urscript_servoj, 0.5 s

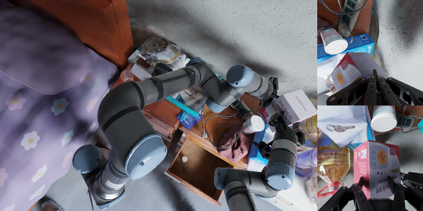R joints -64 -89 -140 21 65 -158, 567 -297 272, 91 -1 -41, 9 98 16, 66. L joints -112 -117 -89 -19 67 -123, 635 -219 266, 45 -61 -65, 88 17 44, 0. Camera 65 1 1072, 31 20 -93, 54 -84 0
servoj([-1.1114, -1.5480, -2.4410, 0.3744, 1.1423, -2.7623]) # right
rq_move(64) # right
servoj([-1.9632, -2.0347, -1.5572, -0.3379, 1.1639, -2.1493]) # left
rq_move(255) # left

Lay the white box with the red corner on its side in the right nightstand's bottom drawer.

servoj([-1.1843, -1.4012, -2.4161, 0.1391, 1.3621, -2.7431]) # right
rq_move(161) # right
servoj([-2.0007, -1.9394, -1.5701, -0.5076, 1.2686, -2.2316]) # left
